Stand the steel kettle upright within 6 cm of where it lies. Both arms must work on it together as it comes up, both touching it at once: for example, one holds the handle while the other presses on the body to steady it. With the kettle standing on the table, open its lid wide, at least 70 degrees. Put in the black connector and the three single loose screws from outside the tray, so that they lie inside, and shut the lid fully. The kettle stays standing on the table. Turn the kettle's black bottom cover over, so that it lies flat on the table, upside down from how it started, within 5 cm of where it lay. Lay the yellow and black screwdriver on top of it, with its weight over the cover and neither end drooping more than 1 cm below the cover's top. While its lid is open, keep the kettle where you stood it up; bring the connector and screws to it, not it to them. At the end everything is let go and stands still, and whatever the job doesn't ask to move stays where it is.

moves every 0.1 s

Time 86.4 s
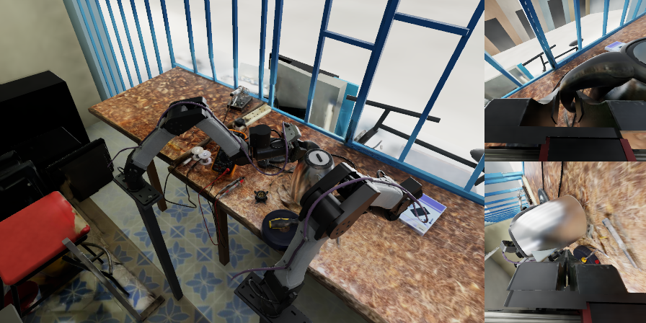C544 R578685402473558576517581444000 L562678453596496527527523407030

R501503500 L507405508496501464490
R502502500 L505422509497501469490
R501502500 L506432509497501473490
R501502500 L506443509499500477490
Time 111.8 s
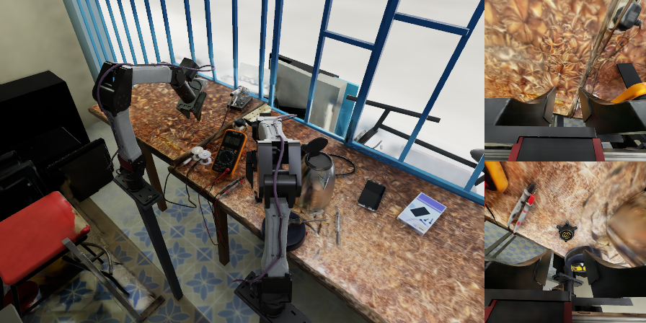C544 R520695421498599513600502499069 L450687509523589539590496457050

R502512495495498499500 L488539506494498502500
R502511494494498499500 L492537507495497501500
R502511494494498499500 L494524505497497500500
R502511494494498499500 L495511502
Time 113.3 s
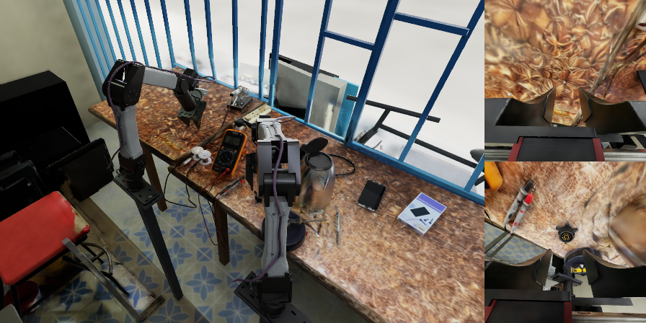C544 R520697421498599510600502501069 L448699512519592535591496459050

R502502497 L496497495
R502501497 L499495497
R502502497 L500494498
R502502497 L500494498
R502502497 L500493498
R502501497 L500493498
R502501497 L499494498
R502501497 L499494498
R502501497 L499494498
R502501497 L499495498
R501501497 L499495498
R501501497 L499495498
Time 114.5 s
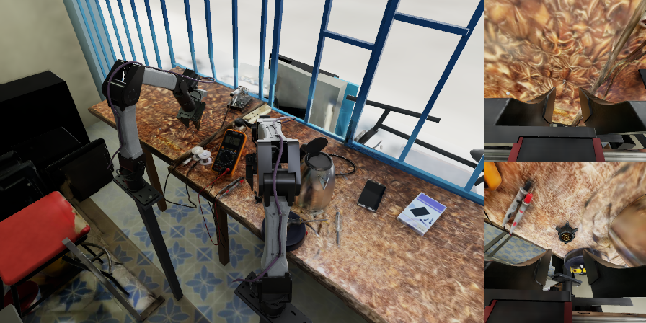C544 R520698421498599510600502501069 L447699512519592534591496459050

R501500497 L499494498
R501500497 L499494498
R501500497 L499495498
R500500497 L499497498
R500500497 L499498498
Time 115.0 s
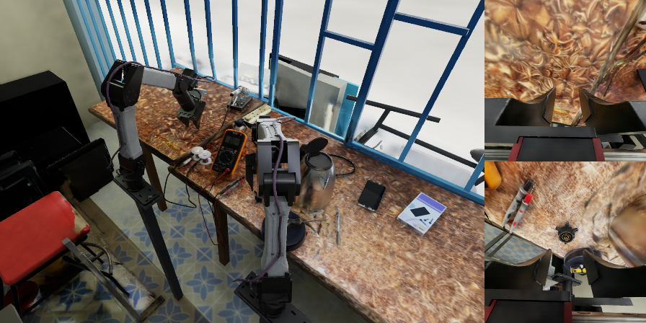C544 R520698421498599510600502501069 L447698512520592535591496459050

R500500497 L499498498
R499506498499504500500 L498504498500500500480
R498512498499507500500 L496510498500500500480
R497518498499508500500 L497513499500500500488
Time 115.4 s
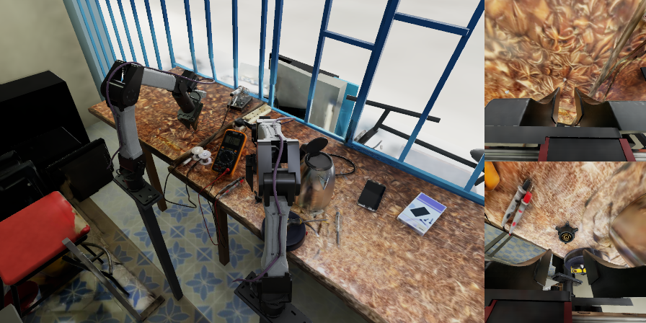C544 R520699420498600509600502500069 L446700510519592533591496459030

R496522499499508499500 L500511503
R497523503501507499500 L503510506
R498522505502506499500 L504512505
R500521506503505499500 L503510504
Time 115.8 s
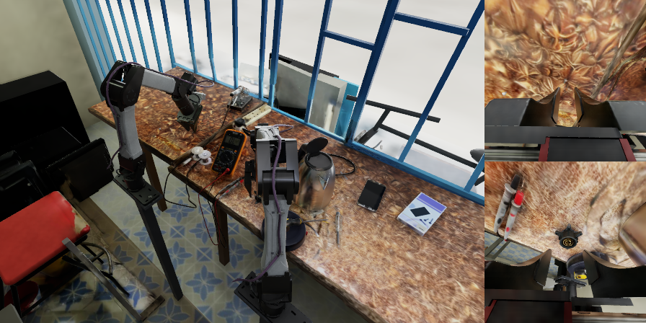C544 R518705418498600506600502496069 L446703510520592534591496460030

R501521506503504499500 L503508504
R501515506503502499500 L503506504
R501510506503500499500 L503506504
R501505506503500499500 L502507503
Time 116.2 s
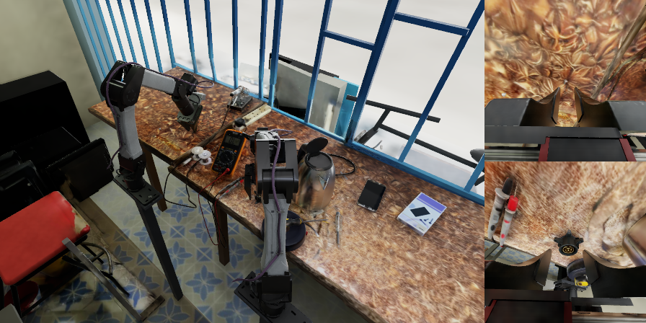C544 R518709419498600507600502496069 L446703510520592535591495460030

R501503505 L502507503
R501503503 L502507502
R501503503 L502507502
R501503503 L502507502
R501503503 L502507502
R501503503 L502507502
R501503503 L502507502
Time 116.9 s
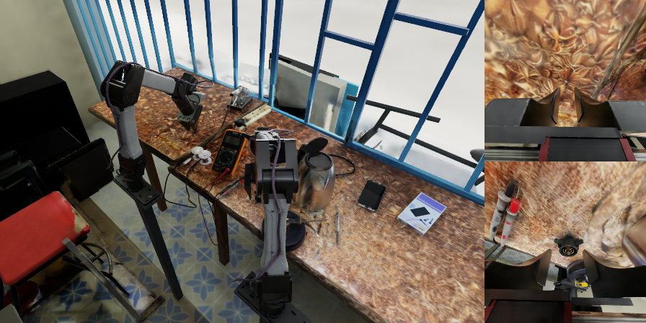C544 R518709420498600508600502496069 L446703511520591535591495460030

R501503502 L501507502
R501502501 L501506501
L501503500
hold
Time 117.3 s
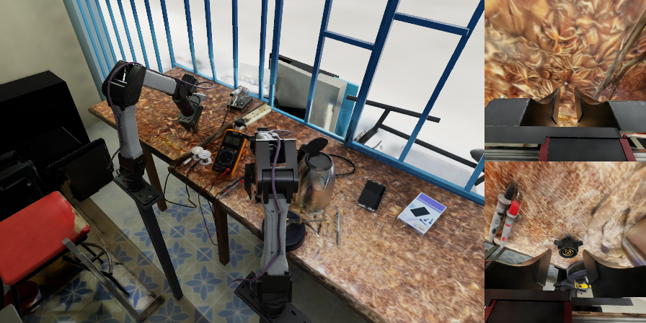C544 R519710420499600509600501496069 L446704511520592535591495460030

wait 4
L499499494
L498497489
L498489493
L499478501
L502478507
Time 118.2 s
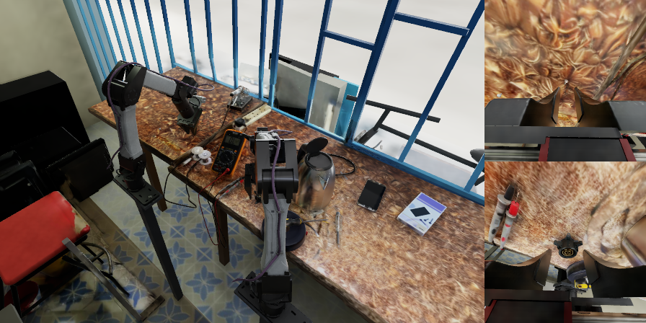C544 R519710420499600509600501496069 L445705509519593533591496460030

L503480510
L503488507
L502495503
L501500502
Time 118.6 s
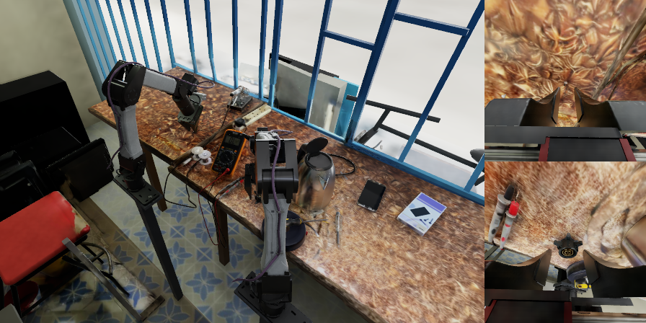C544 R519710420499600509600501496069 L446703511520592534591496459030

L501504502
L501504502
L501503501
hold
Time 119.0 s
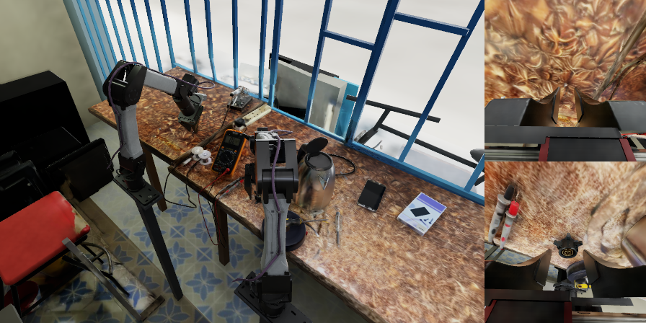C544 R519710420499600509600501496069 L447704512520592535591496459030

hold
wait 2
L500503501
L500504503
L501506505
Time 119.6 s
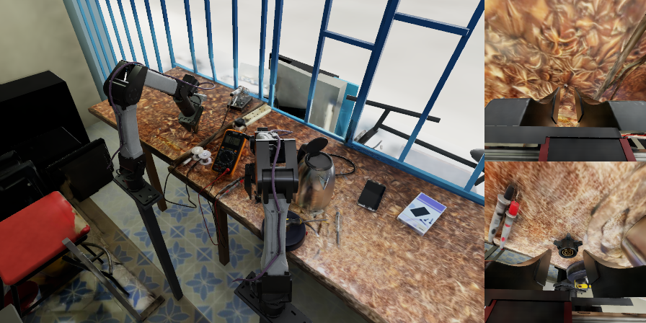C544 R519710420499600509600501496069 L447705512520592534591496459030

L501506506
L501505506
L500504506
L500500500500500500500
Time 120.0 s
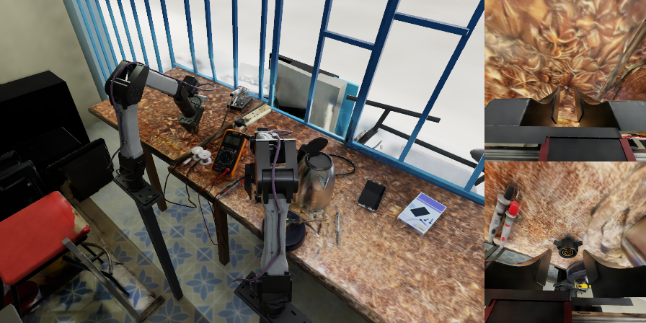C544 R519710420499600509600501496069 L447707512520592534591496459030

hold
hold
hold
R500500499500500500460 L499500499500500500470
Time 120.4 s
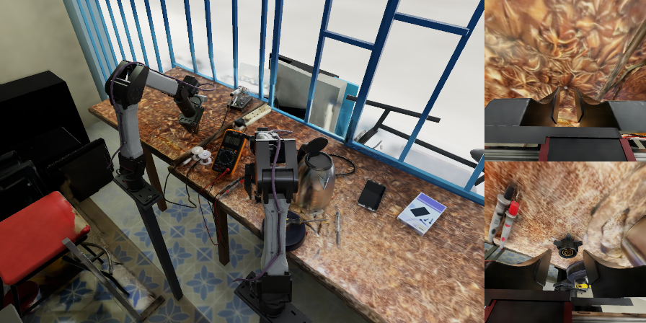C544 R519710420499600509600501496061 L447707512520592534591496459022

R500500499500500500460 L499500499500500500470
R500500500500500500460 L499500500500500500486
R500500500500500500464 L498500500500500501494
R500500500500500500465 L498500500500500501494
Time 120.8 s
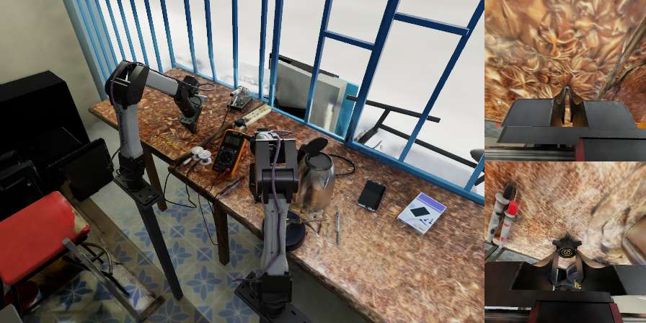C544 R519710420499600509600501496036 L447707512521592534591495458006

R500500500500500500465 L498500500500500501494
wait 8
R499487500 L499489500
R499476499499500501490 L500477499
R499456499 L501459499500500500494
R500438501 L503442502502500498494
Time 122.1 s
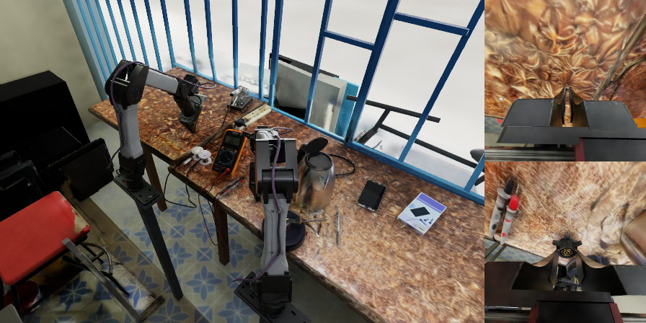C544 R519706420499600506600501496036 L447704511519593531591495458006

R504425500506499501490 L509434504508501495494
R509418493509499501490 L513435502513503493494
R517411484515498501490 L517449499515504492494
R524404483522497501490 L521460499516505492494
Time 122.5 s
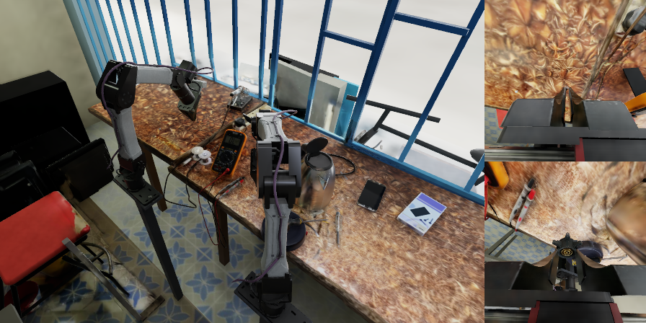C544 R521688419499599513600501497036 L450688513525588541589495456006

R531403483527497501490 L524468500518506491494
R533408481529496500490 L525472503520505490494
R537421481527494500490 L525470508522505489494
R542432483525493501490 L527465512525504488494
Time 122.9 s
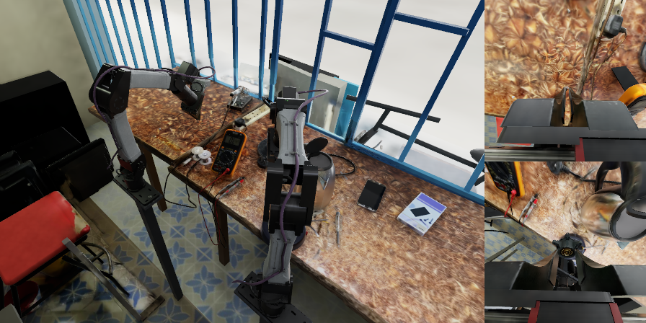C544 R533661414501592540600501496036 L455685510534580549586495449006

R553448490521492501490 L528461514526504487494
R560457498519492500490 L529459514527504486494
R562462506519491500490 L529458515527504486494
R562463513520489499490 L528457514527504485494
